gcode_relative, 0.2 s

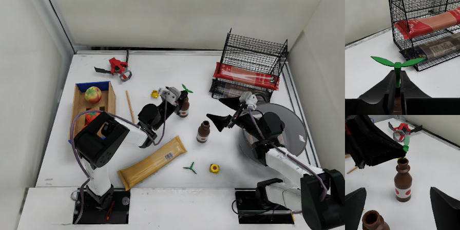R 295 -122 207, 61 79 9, 79 -61 0, 80. L 383 -8 174, 74 -65 17, -66 -75 -4, 7. Camera -155 46 951, 49 -1 -87, 0 -100 1

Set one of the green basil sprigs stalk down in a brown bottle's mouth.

T1 G91 G1 X0.0 Y0.0 Z0.0 A0.0 B0.0 C0.0 S79.7
T2 G91 G1 X0.3 Y0.5 Z-0.5 A0.2 B0.2 C-0.1 S0.0
